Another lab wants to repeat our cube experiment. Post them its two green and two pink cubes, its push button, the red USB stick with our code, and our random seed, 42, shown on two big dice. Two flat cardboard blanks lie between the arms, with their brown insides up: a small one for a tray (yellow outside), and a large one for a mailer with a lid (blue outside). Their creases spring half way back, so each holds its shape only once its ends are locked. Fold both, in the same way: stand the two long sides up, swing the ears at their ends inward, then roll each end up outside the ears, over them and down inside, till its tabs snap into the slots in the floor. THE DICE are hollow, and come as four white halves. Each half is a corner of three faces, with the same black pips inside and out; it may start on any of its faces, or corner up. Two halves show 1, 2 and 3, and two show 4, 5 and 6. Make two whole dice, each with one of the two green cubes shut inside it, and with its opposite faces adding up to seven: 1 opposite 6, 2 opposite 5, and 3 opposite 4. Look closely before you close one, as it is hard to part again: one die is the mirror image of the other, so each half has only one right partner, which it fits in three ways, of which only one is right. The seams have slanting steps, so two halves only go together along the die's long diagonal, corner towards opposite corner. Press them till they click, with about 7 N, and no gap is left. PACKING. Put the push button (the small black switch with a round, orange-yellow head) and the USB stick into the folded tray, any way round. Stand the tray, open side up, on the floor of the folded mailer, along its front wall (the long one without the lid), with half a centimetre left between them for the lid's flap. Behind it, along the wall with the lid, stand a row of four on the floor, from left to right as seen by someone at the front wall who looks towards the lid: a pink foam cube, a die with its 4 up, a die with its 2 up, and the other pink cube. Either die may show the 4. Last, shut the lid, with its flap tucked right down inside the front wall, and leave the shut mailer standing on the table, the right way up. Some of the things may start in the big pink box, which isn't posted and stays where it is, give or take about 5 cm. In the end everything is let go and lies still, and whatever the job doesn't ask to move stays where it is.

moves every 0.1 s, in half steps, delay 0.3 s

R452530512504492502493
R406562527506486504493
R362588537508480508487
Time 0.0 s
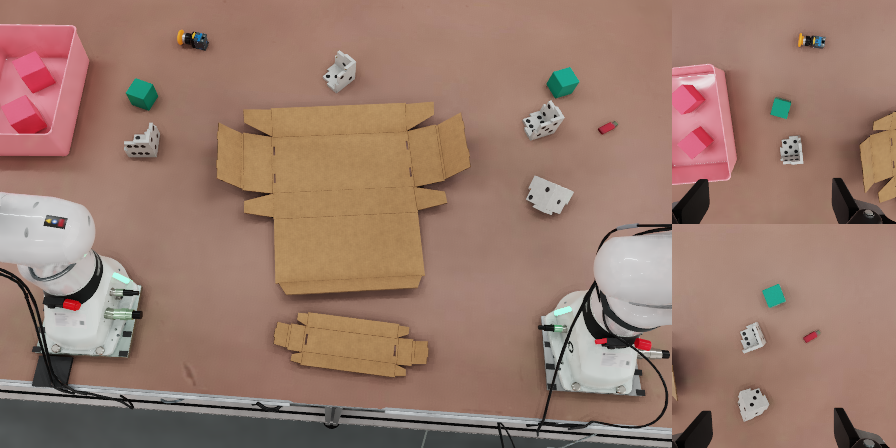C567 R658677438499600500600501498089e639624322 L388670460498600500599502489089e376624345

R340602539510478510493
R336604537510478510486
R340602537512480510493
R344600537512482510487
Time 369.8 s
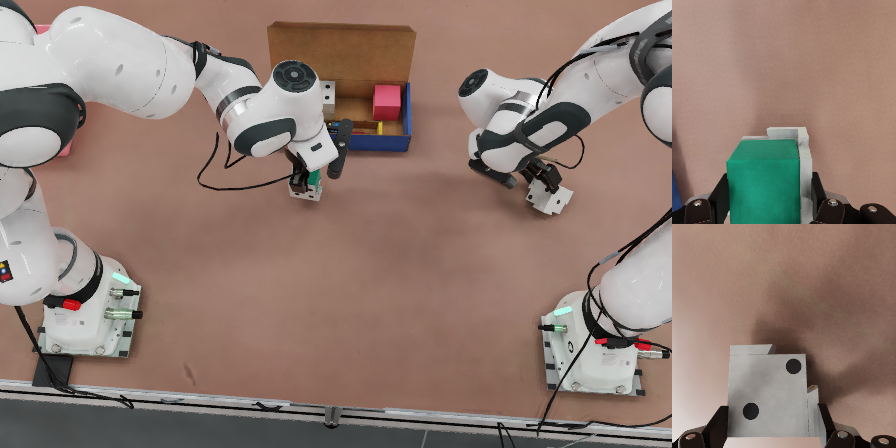C567 R626784393561575477456558569068e621635351 L492774392502600500472501404059e409633350

L544574508500522506490
L524580510500512506490
L516568510498506504490
L516552508
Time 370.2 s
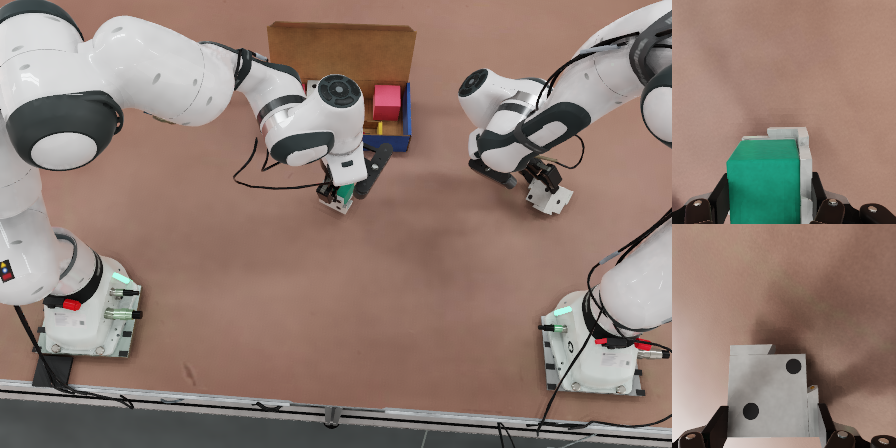C567 R626784393561575477456558569068e621635351 L507776387502600501449502414059e417638352

L516538506
L516530504
L516528502
L514528502
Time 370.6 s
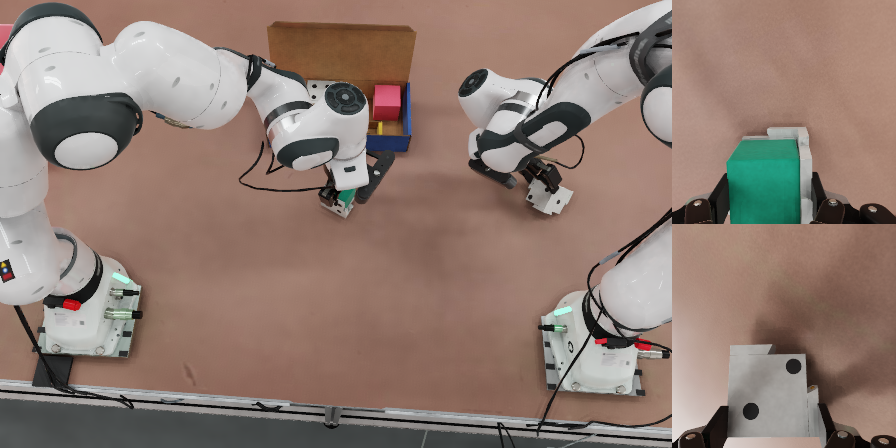C567 R626784393561575477456558569068e621635351 L508782388500600500446500416059e422641354

L512528502
L510524504
L504522502
L498522500
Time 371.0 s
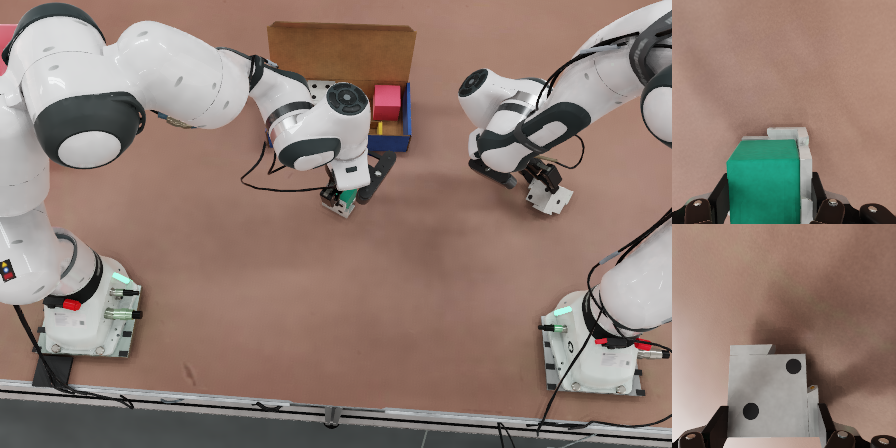C567 R626784393561575477456558569068e621635351 L509783388500600500445500416059e422642355

L496522498
L494522498500500504521
L494522498500500504521
L494522498500500504521
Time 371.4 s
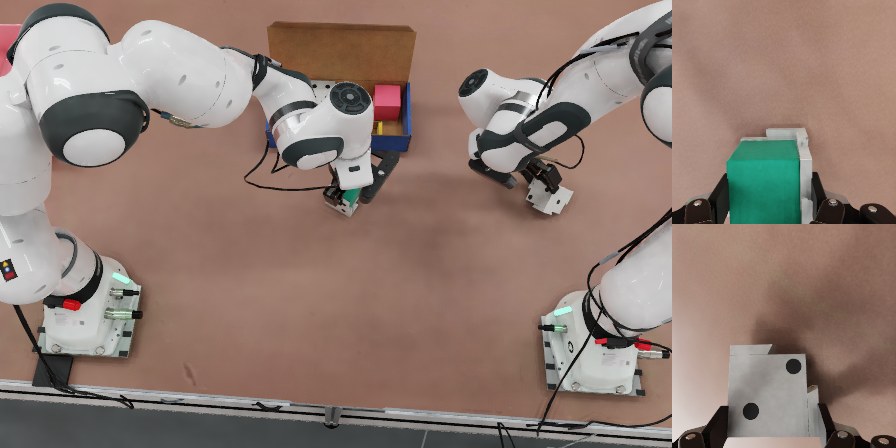C567 R626784393561575477456558569068e621635351 L511784388501600500445501417059e423643356

L494520498500500502517
L498510500
L498500500
L498494500
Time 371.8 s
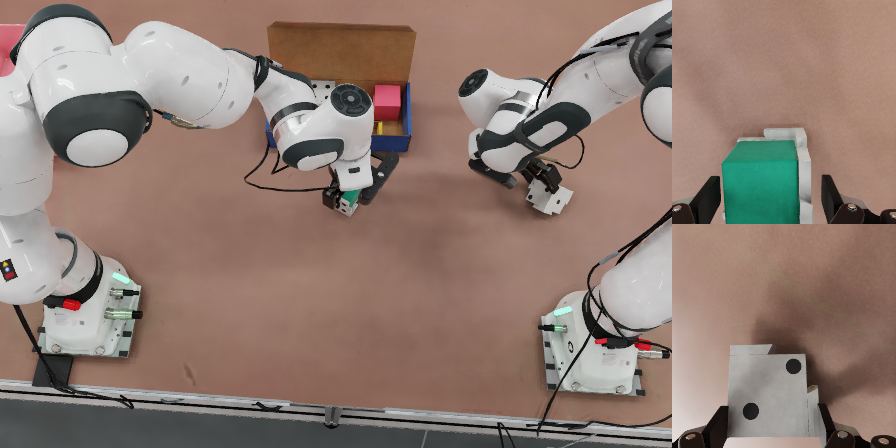C567 R626784393561575477456558569068e621635351 L510786388500600500444500417078e424644356

L498492500
L498492500
L496492500
L496492500
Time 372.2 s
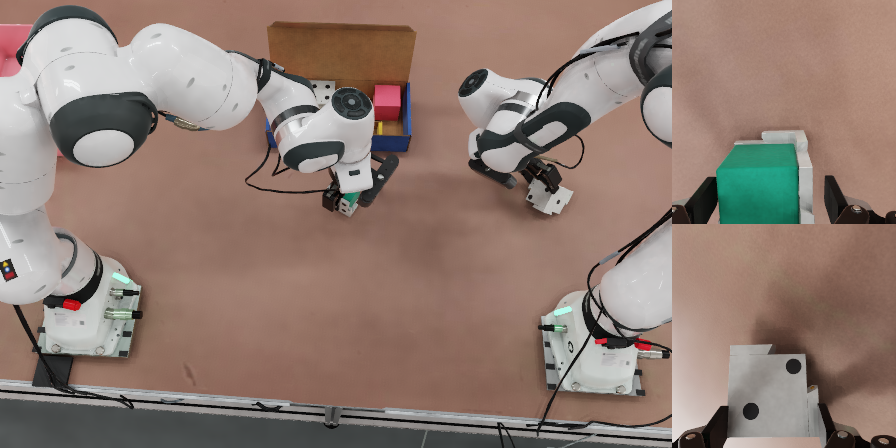C567 R626784393561575477456558569068e621635351 L510787388500600500444500417079e425645357

L496492498
L496492498
L494494498
L494496498
L492498498
L492500498
L492500496
L492500498
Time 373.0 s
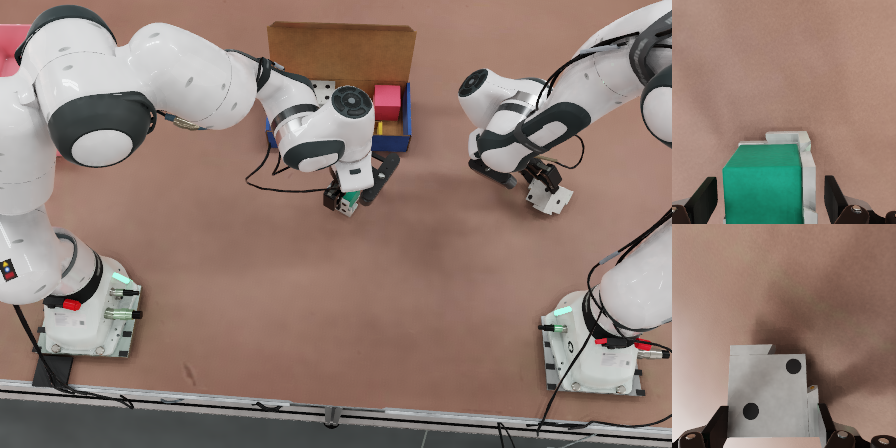C567 R626784393561575477456558569068e621635351 L511786388500600500444500417079e425645357

L494500498
hold
hold
hold
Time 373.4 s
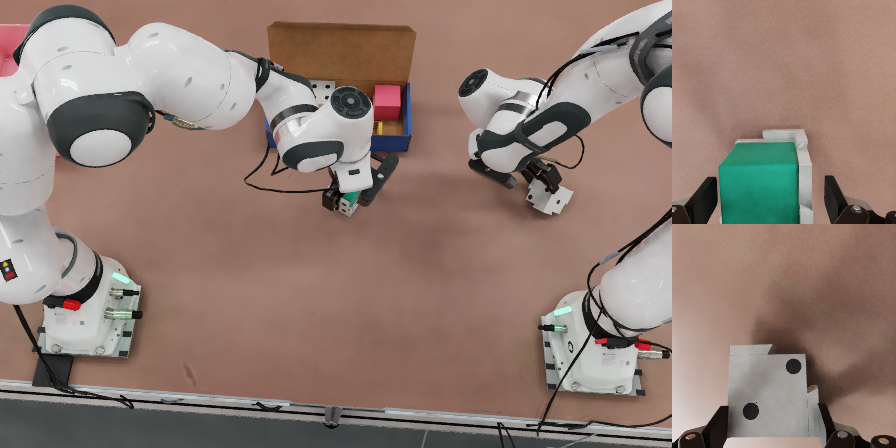C567 R626784393561575477456558569068e621635351 L510786388500600500445500417079e424644356

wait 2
R484474500498498504490 L502472500
R466446500498498510490 L502446500
R408440503494498524490 L492406504500498502500
R360436507494496536490 L482378506
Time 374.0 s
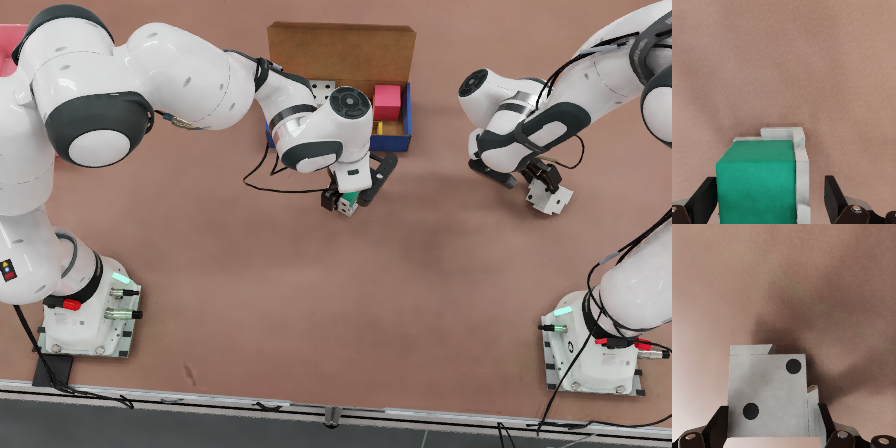C567 R626784393561575477456558569068e621635351 L510786388500600500445500417079e424644356

R326438513494492542490 L442362520498494500500
R312444518494490546490 L406360535498492500500
R310450516492490546490 L364382547496490498500
R312456516492492546490 L338402553494492498500
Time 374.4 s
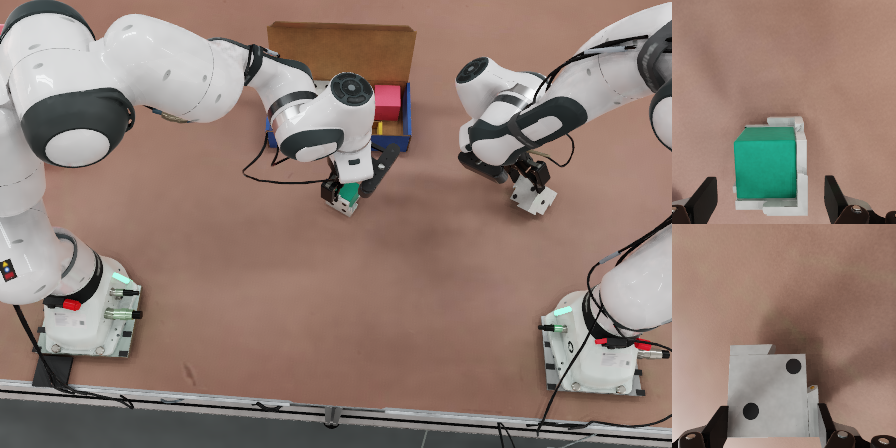C567 R612780392550582474448553567068e621632347 L509774389499600501445501417079e418639353

R312458518492492546490 L324426555494494496500
R310460518492492548490 L320440554494494496500
R306464516492490548490 L322452551494494496500
R304468514492490548490 L326458551494494496500
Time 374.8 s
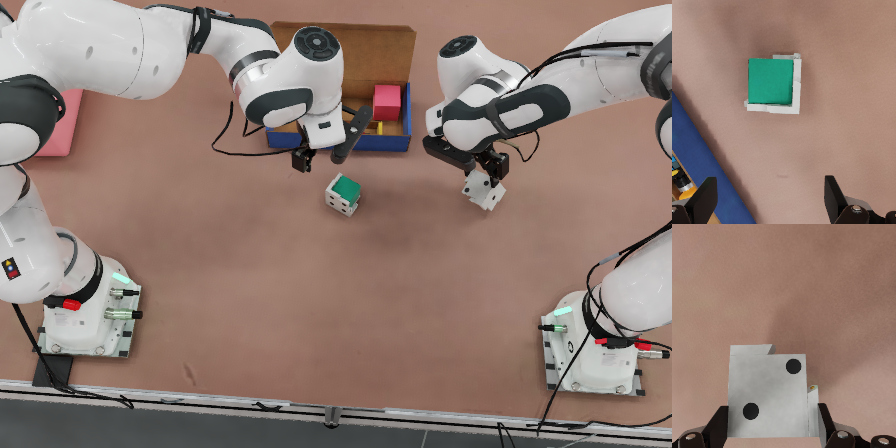C567 R587776393532591473435541564068e620631343 L494758397498600503449502414079e403630349

R304474514490490546490 L328464553494496494500
R306478514490490546490 L328466557496496494500
R322482513490492542490 L329470561498496496500
R336484513490492540490 L329472563498496496500
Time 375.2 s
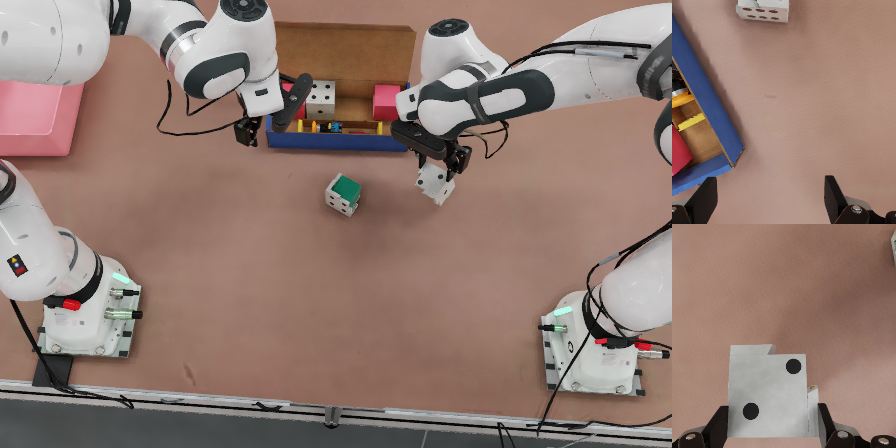C567 R560770394508596474424523561068e618631342 L467750408497600502454501411079e385625342

R366500509492494530490 L337476563500498498500
R390514507492494522490 L347478561500498498500e460504458
R414532503492496514490 L366482555e474504466
R426544499492496508490 L382484551502500498500
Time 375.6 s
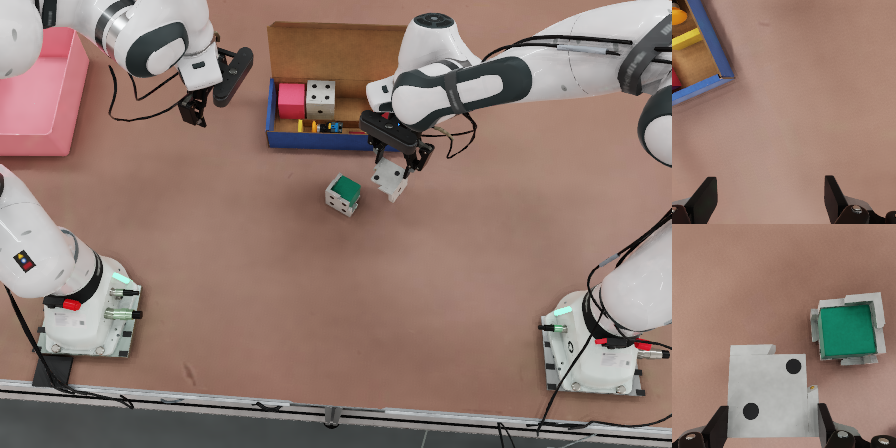C567 R535768395488595472418506557068e615634347 L440747417499600500458499409079e372624336

R442532498492498506490 L424486535
R454516500494498504490 L460488520
R466500504494498504490 L488488510
R474488506 L500488508
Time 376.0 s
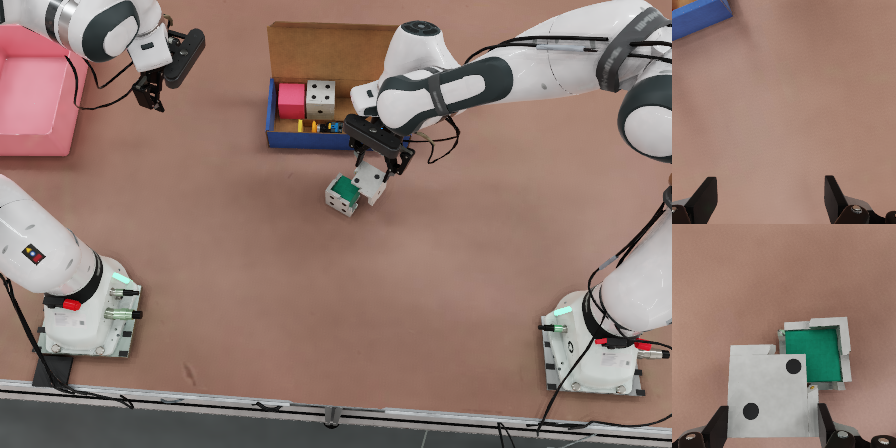C567 R524773395481594472417500556068e611639353 L416745426500600499462499408079e366624332

R476486506 L500488508
R478486504 L500488508
R482490500 L500488508
R488494498 L498490508
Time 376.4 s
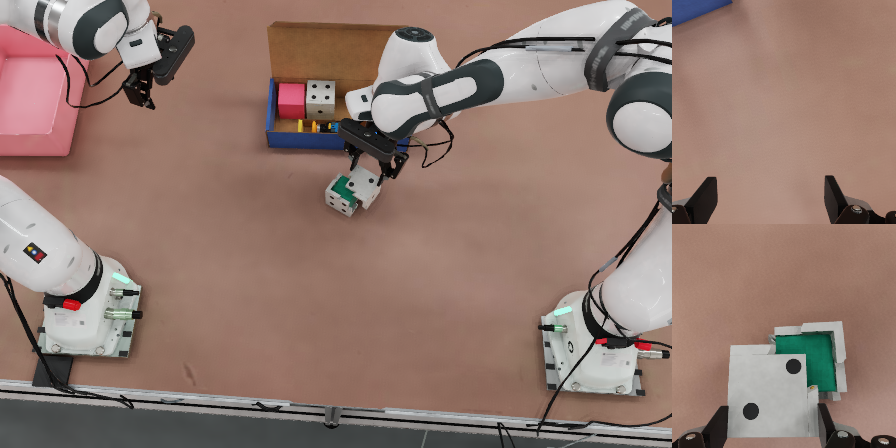C567 R521775395480594471417500556068e609641355 L413745427500600499462499408079e365624331

R494500498 L498494506
L498498504
hold
hold
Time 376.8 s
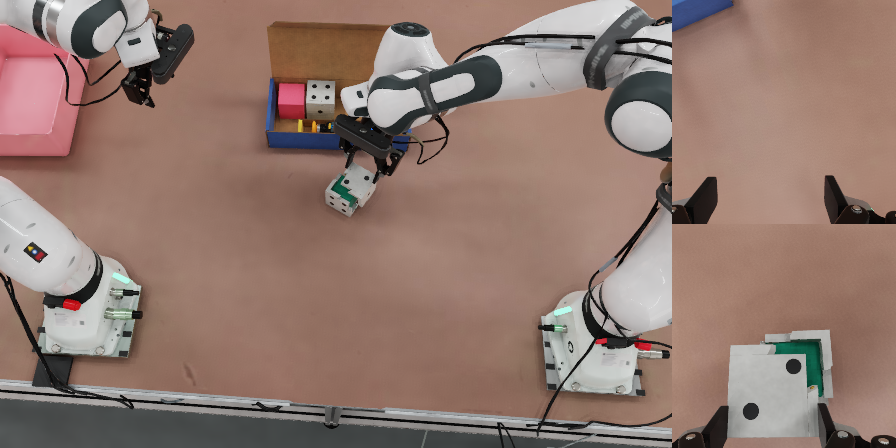C567 R519774395479593470417499555068e609642356 L413744428500600501460501408079e365624330

hold
R502496498
R502496498
R504498500
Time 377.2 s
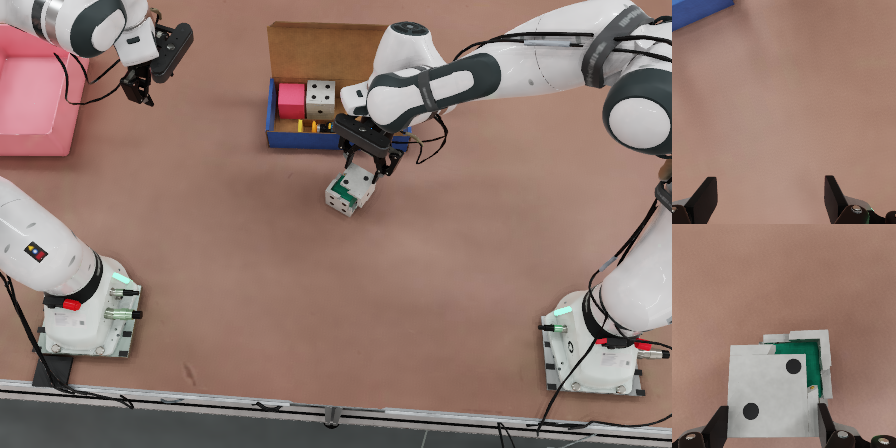C567 R519774395479593468417500555068e609643357 L413743428500600501460501408079e365624330

R504498500
R504498500
R504498500
R504498500
R504498500
R504498500
R504498500
R504498500
R504498500
R498504500
R494508500500498500490
R492510498
R488514498
R484518498
R484518498
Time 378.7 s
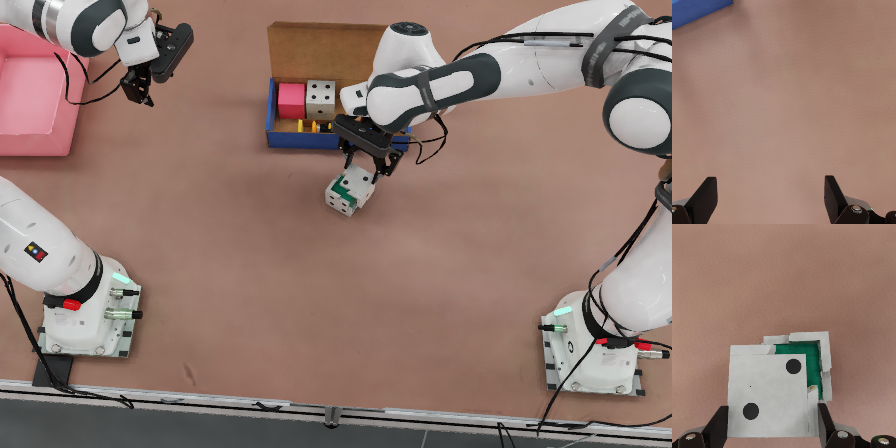C567 R518774395479593468417500555068e609643357 L413744428500600500460500408079e365624330

R480522498
R476524498
R478524500
R478524502
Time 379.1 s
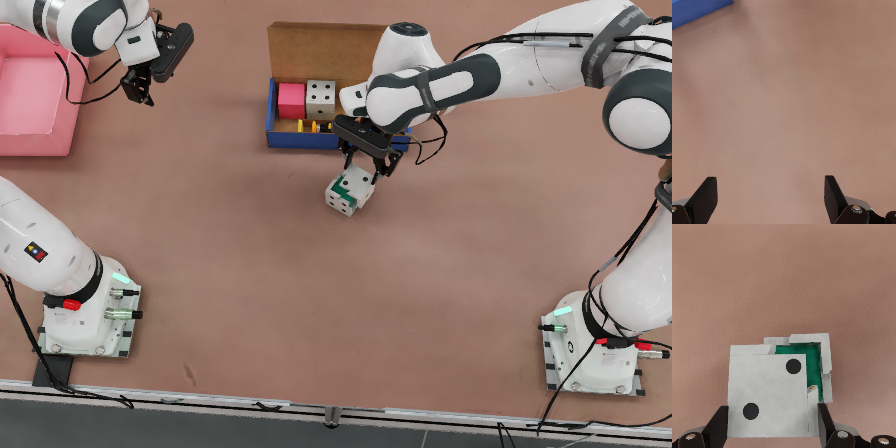C567 R518774395479593468416500555068e609643357 L413744428500600500460500408079e365624330

R480522506
R480520508
R480518508
R480518508
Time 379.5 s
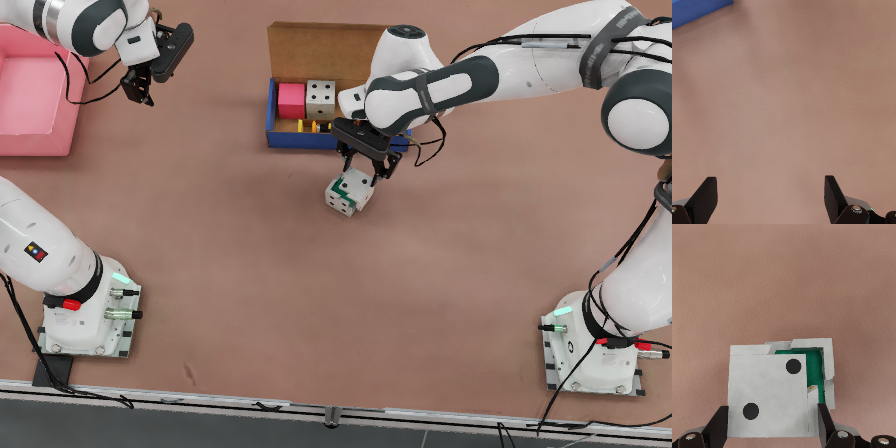C567 R518775394480592468416500554068e608643357 L413744428500600500460500408080e365624330

R482518506
R488514504
R494508502
hold
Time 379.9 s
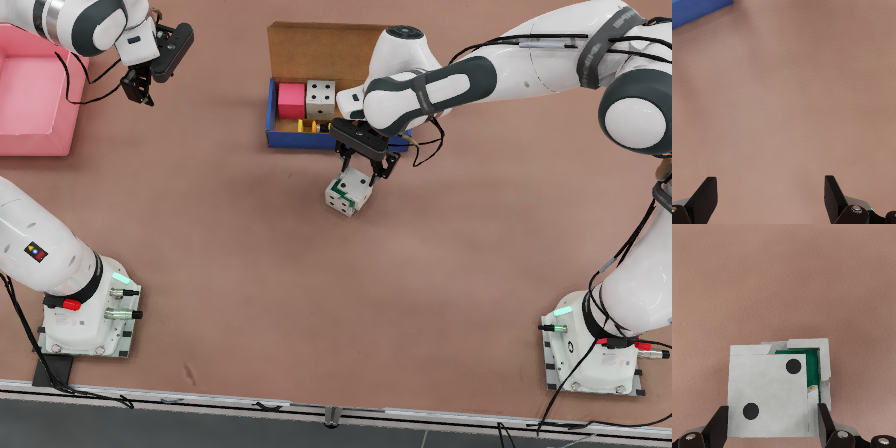C567 R516776394479592468415500553068e608644358 L413744428500600500460500408080e365624330

R502496502
R504496500
R506496500
R506496500
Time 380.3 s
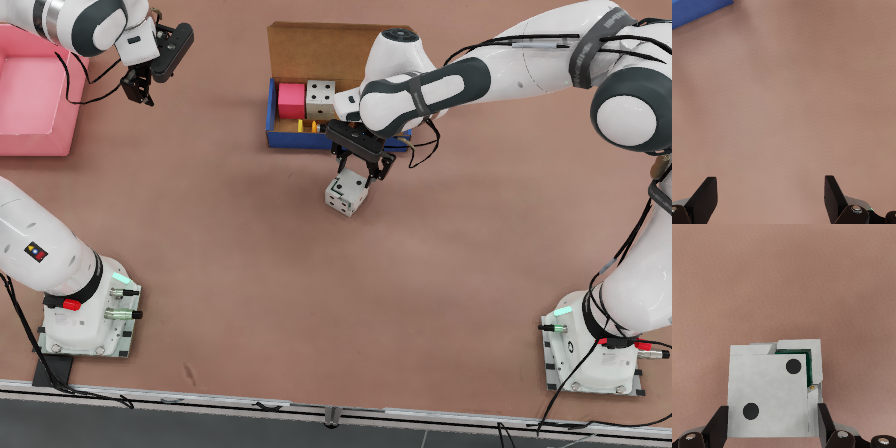C567 R515778394479592468416500554068e606646360 L413744428500600500460500408080e365624330

R504496498
R504496498
R504496498
R504496498
R504496498
R504496498
R504496498
R504496498
R504496498
R504498498
R506498496
R506500496
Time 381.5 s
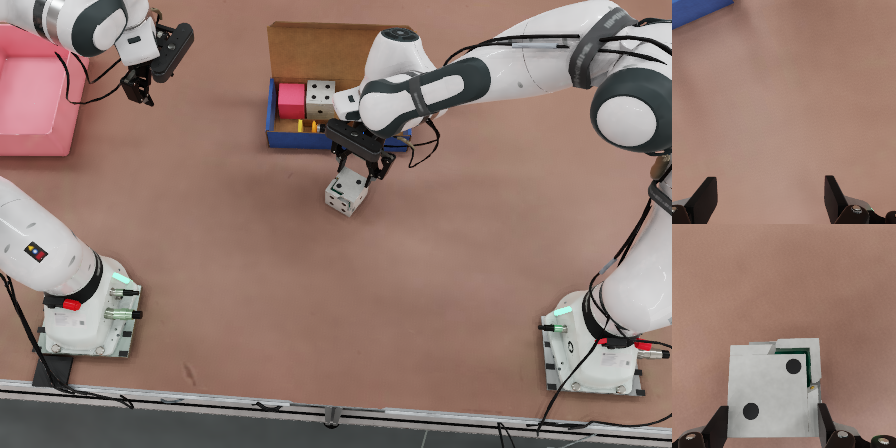C567 R515778395479592468416500554068e606645359 L413744428500600500460500408080e365624330

R506500496
R504500498
hold
hold
hold
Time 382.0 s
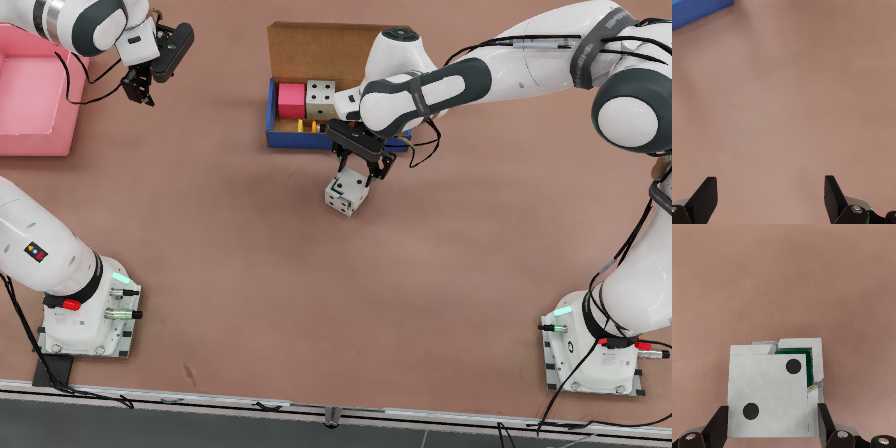C567 R515777395479593468416500554068e606645359 L413744428500600500460500408080e365624330

hold
R496502500
R494504500
R494504500
R494504500
R494504500
R494504500
R494504500
R494504502
R496502502
R496502504
R496502504
R496502504
R496502504
R496502504
R496502504
R496502502
R496504502
R496504500
R496504500
R498502500
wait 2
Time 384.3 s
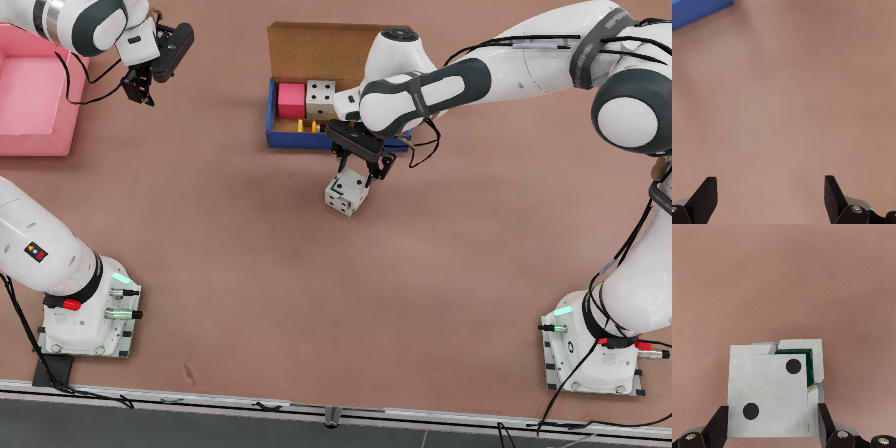C567 R515777394480593468416500554068e606645359 L413744428500600500460500408080e365624330

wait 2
R496500498
R494502498500500498490
R494502498
R494502498
R496502498
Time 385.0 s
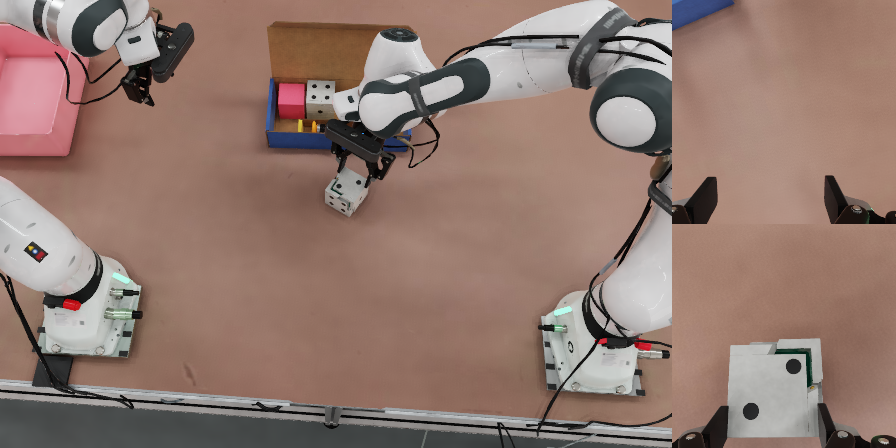C567 R515778395480593468416500554068e606646359 L413744428500600500460500408080e365624330

hold
hold
hold
R498504498
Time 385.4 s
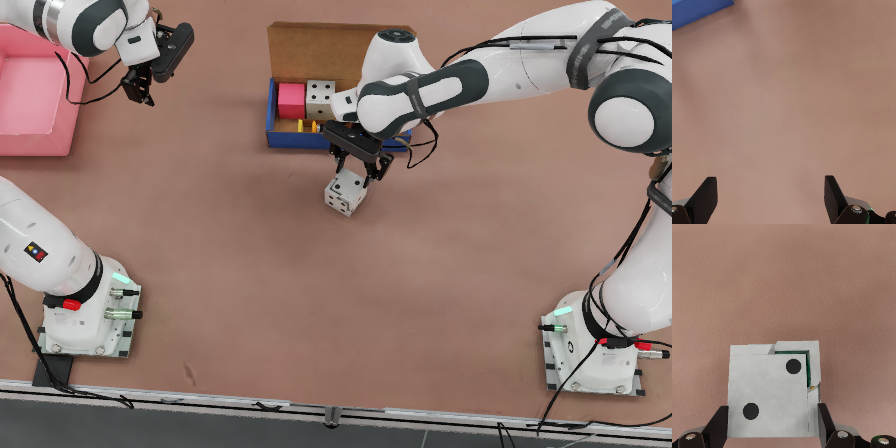C567 R514778394480593468416500555068e606646360 L413744428500600500460500408080e365624330

R494506498
R492510498
R490512498
R492518498
R494524498
R496530498
R500528498
